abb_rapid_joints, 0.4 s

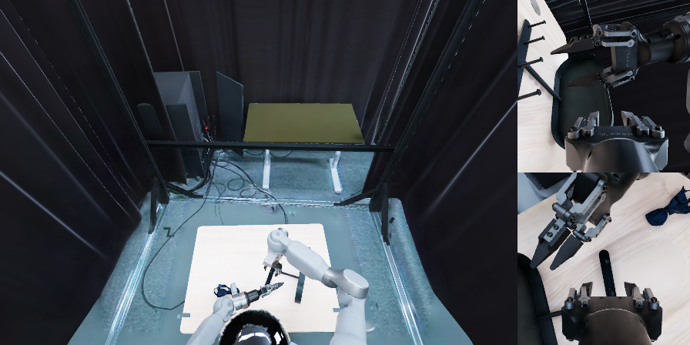R joints -13 70 -42 72 -27 12 -82, 467 -47 96, -11 12 -99, 53 85 5, 56. L joints 70 -71 -2 -76 -74 33 37, 392 -96 151, 36 -93 -1, -17 -8 98, 40. Camera -52 -22 1440, 68 2 -73, 0 -100 -3
T_ROB_R: MoveAbsJ [-13.4,70.4,-42.3,72.2,-27.2,12.2,-82.2], vmax, fine, tool0;
T_ROB_R: g_MoveTo 56.0;
T_ROB_L: MoveAbsJ [70.4,-71.5,-1.9,-76.4,-74.2,33.0,37.2], vmax, fine, tool0;
T_ROB_L: g_MoveTo 40.3;

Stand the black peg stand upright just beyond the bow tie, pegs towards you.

T_ROB_R: MoveAbsJ [-8.5,77.3,-53.6,62.6,-27.0,20.1,-79.3], vmax, fine, tool0;
T_ROB_R: g_MoveTo 54.9;
T_ROB_L: MoveAbsJ [60.6,-75.3,8.2,-62.0,-81.1,32.6,45.3], vmax, fine, tool0;
T_ROB_L: g_MoveTo 39.5;
